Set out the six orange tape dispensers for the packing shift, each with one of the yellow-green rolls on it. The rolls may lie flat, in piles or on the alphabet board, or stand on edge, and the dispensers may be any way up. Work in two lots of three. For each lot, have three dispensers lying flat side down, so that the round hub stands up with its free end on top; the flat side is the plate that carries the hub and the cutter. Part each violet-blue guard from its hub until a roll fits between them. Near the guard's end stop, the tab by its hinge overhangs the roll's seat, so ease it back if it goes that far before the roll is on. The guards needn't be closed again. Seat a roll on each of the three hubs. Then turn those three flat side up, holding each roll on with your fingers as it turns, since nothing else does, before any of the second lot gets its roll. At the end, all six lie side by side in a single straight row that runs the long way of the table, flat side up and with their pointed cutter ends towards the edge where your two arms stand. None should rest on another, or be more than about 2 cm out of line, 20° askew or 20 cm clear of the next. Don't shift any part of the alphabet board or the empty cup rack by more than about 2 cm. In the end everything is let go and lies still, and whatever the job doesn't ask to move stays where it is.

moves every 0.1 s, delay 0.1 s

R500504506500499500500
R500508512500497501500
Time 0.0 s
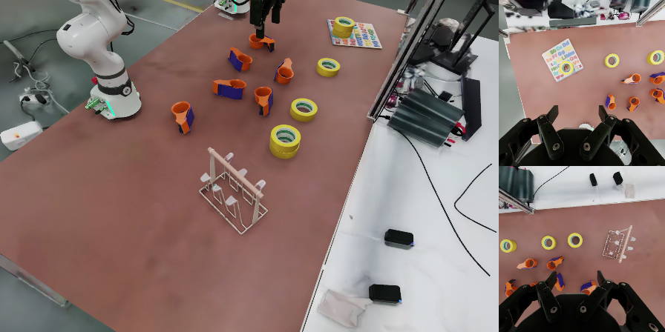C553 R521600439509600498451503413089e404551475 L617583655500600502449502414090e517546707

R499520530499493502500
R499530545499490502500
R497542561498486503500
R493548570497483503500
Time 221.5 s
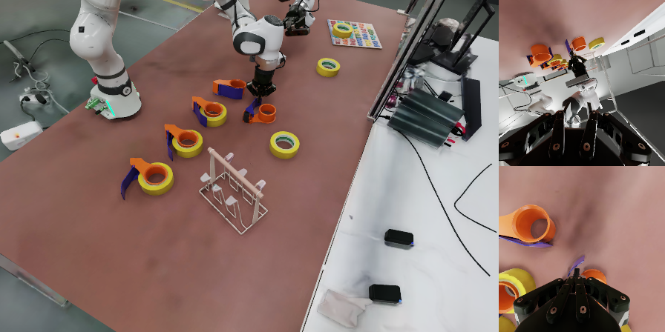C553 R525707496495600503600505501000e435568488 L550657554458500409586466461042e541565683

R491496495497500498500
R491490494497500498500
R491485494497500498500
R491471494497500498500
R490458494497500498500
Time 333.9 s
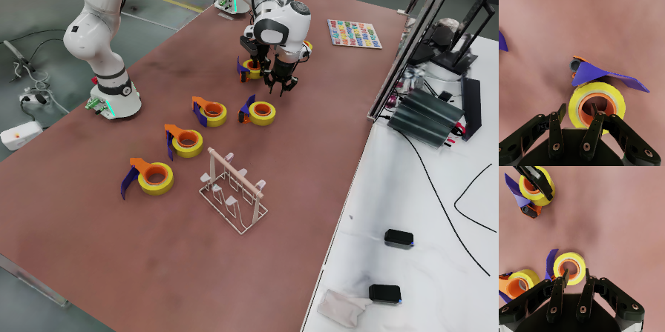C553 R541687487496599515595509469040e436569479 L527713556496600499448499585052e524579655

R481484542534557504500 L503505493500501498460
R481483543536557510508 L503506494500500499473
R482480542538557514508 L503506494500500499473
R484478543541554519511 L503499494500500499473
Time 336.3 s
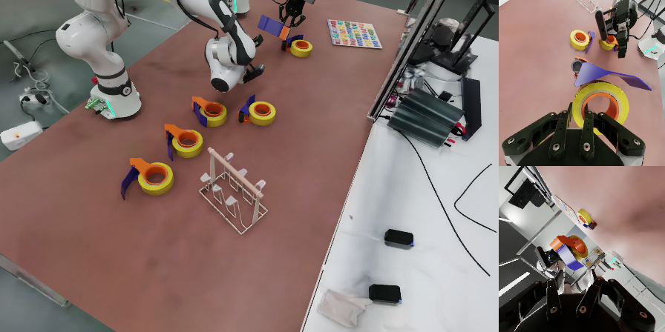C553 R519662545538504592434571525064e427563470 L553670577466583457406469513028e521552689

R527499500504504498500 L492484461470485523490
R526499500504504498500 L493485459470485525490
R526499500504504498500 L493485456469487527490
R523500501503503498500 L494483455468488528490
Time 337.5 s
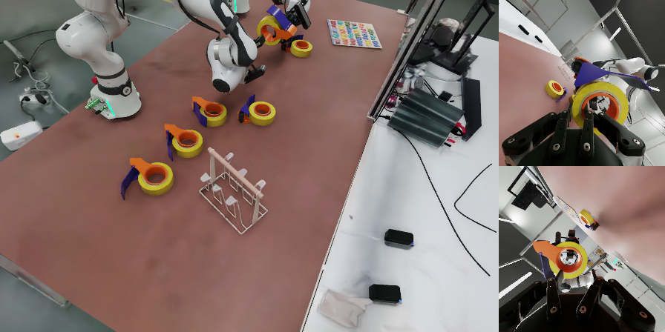C553 R521662544540502592434570527064e428564470 L543668555456507411442422523028e547569684

R517500501502502498500 L510478486492496500490
R517500501502502498500 L509479487492496500490
R515500500502502499500 L509481489492497500490
R511502500 L509481489492497500490
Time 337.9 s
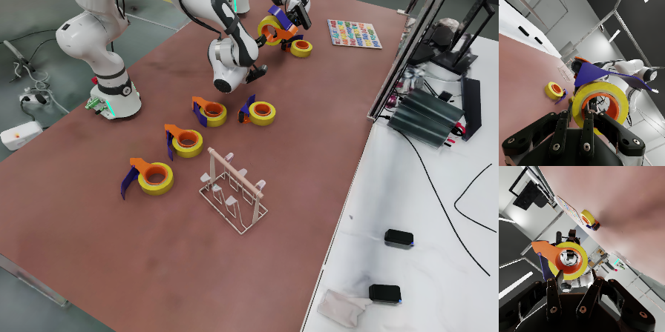C553 R524661545540501591435570528064e429564469 L543667554456506410442422523028e548570684

R506502499 L510482489493497500490
R503501499 L509482489493497500490
L509482489493497500490
L509482490493497500490
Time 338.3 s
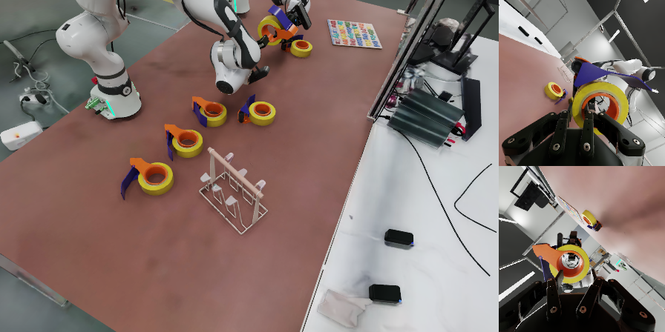C553 R526662545541500591435570529064e431566469 L543667554456506410442422523028e548570684

L509482490493497500490
L509482490493497500490
L509482490493497500490
L509482490493497500490
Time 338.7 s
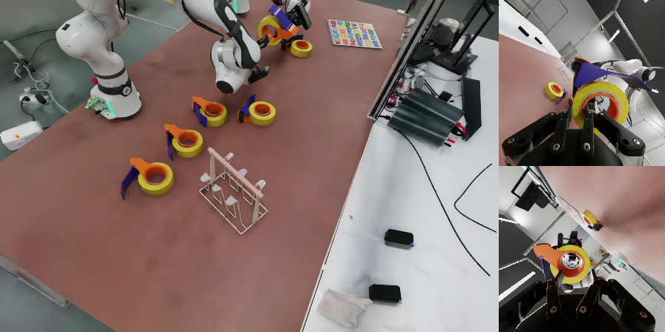C553 R526662545541500591435570530064e431566469 L544666554456506410442422523028e548570684

L508485491494497500490
L506490493495498500490
L503496496
L501499497
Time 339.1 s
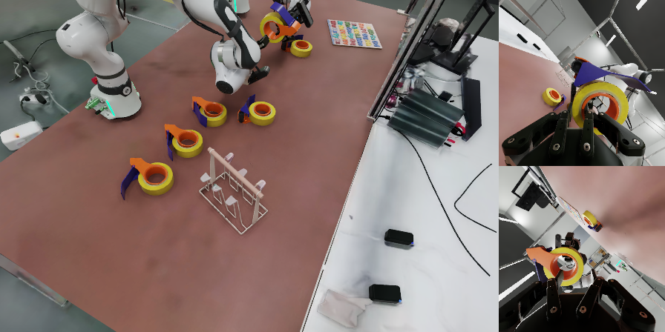C553 R526662545542500591435570530064e431566469 L546662552458501409441423526028e548569684

L501501498
L501501498
L501501498
L501500498
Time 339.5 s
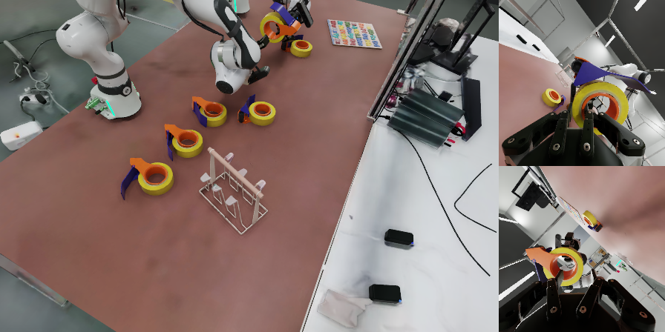C553 R526662545542500591435570530064e431566469 L546662552458501409441424526028e548570684

L501500498
hold
hold
hold
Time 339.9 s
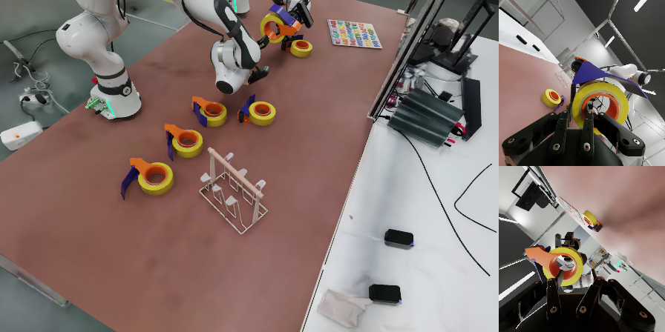C553 R526662545542500591435570530064e431566469 L546662552459500409441424527028e549570684

hold
hold
hold
hold
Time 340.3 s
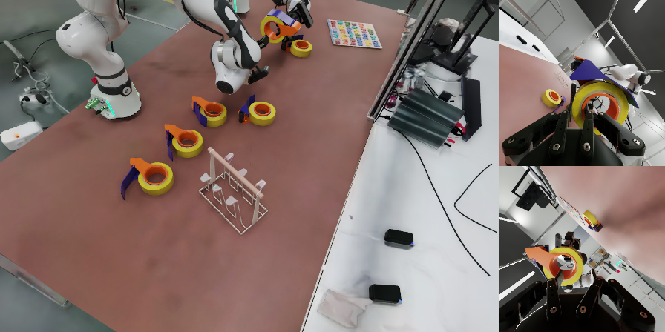C553 R526662545542500591435570530064e431566469 L546662551459500409441424527028e549570684

hold
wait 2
R501500508501501502500
R504499516503501503500
R506498524504501504500
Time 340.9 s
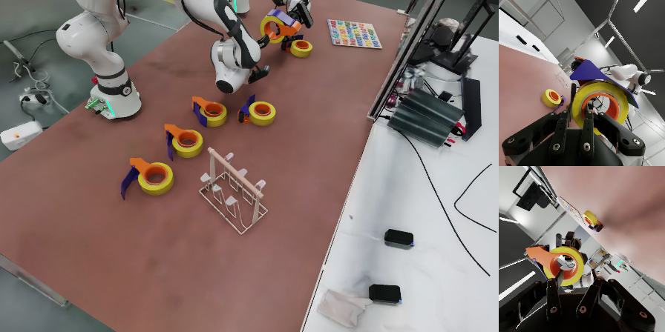C553 R527661545542500591436570530064e431566470 L546662551459500409441424527028e549570684

R508498529505501505500
R509500526504500505500
R510501521503500504500
R513502515502500503500
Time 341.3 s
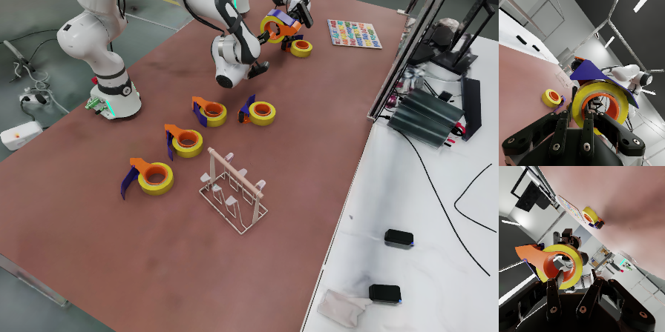C553 R527660553543498590434568533064e431566472 L546662551459500409441424527028e549570684

R515502513502500502500
R515502513502500502500
R515503514503500502500
R514504511503500502500
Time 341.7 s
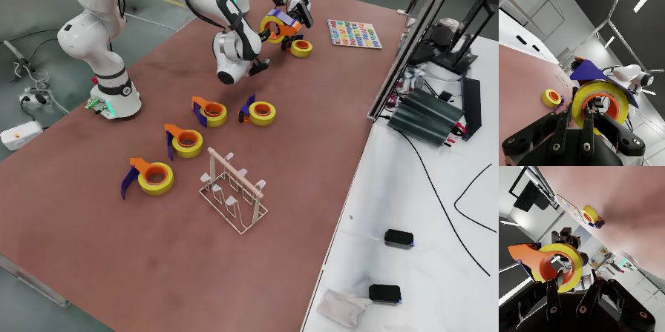C553 R528659556543499590434568532064e432566474 L546662551459500409441424527028e549570684

R512505508503500502500
R512506505503500502460
R511506504503500502460
R511506503503500502460
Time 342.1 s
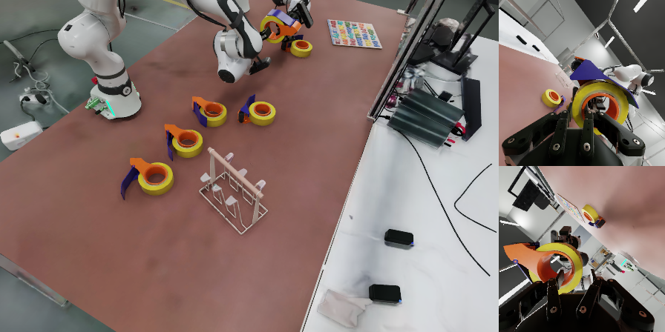C553 R529659557543499590434568532054e432566474 L546662552459500409441424527028e549570684

R509507504503499502460
R507507505503499501465
R507506505503499501465
R507506505502499501465
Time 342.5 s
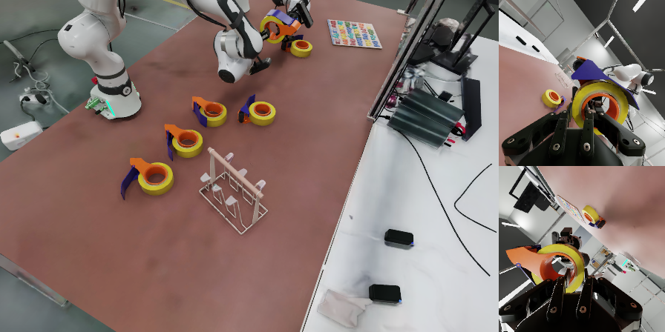C553 R530659557544499590433567533034e432566474 L546662552459500409441424527028e549571684

R507506505
R507506505
R507506505
R507506505
R507506505
R505506505
R503505504 L496499499
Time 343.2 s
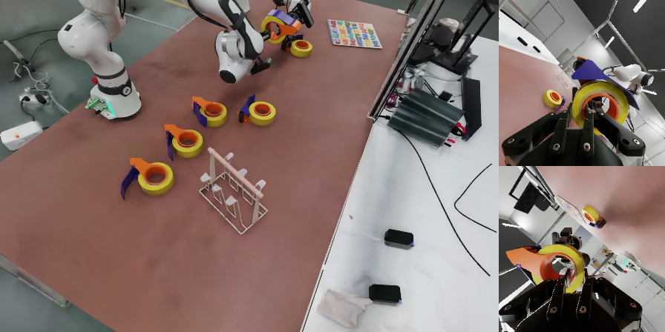C553 R531659557544498590433566534034e433567474 L547663552459500409441424527028e549571684

R501504503 L494498498
R501503503 L494497498
R500503503 L494497498
R500503503 L493497498
R500503503 L493496497
R500503503 L493496497501501501533
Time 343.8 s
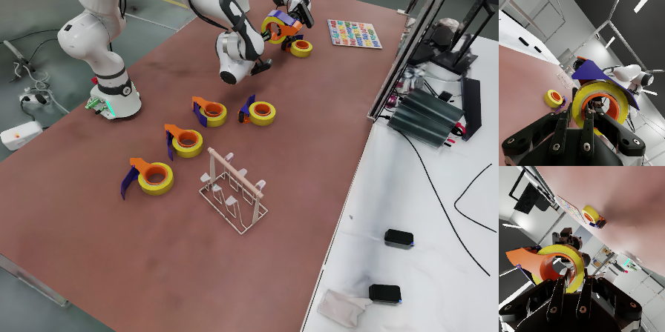C553 R531660558544498590433565535033e434568473 L548663552460500408441424526028e549571684

R500503503 L493497497501501501533
R500503503 L493497498501501501533
R500499503501498499471 L495500499501501499523
R501496501501499498472 L499505503501500498511
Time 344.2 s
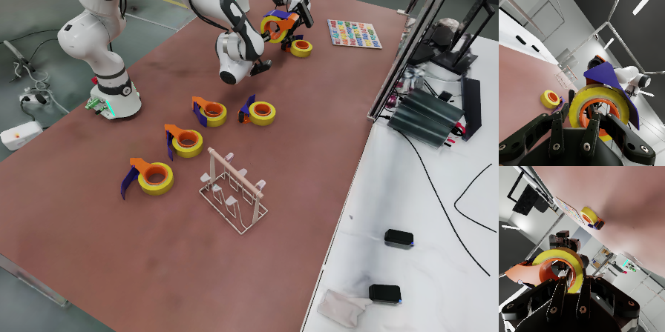C553 R531662558544499590432565534028e435568473 L546661551459498409443423527056e549571684

R501494498501499497472 L501507505502500497500
R500493498500499497472 L501508505502500497500
R499493498 L501508505502500497500
R499492498 L501509505502500497500
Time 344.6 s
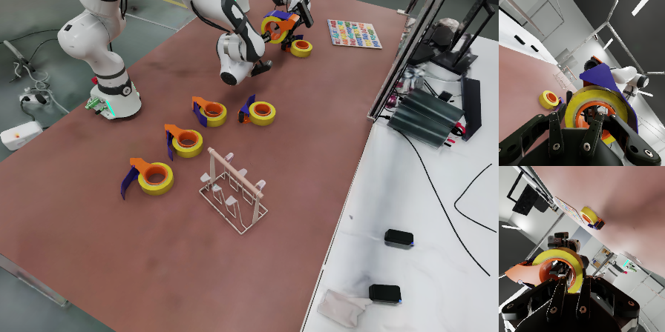C553 R532662559544499590432565535027e436569473 L546660550459498409443423528061e549571684

R498493498 L501509505502500497500
R498493498 L501509505502500497500
R498493498 L501509505502500497500
R498493498 L504509512502500497500
R498493498 L507509519502500497500
R495493492 L512508534502500498500
R492494485 L516505548
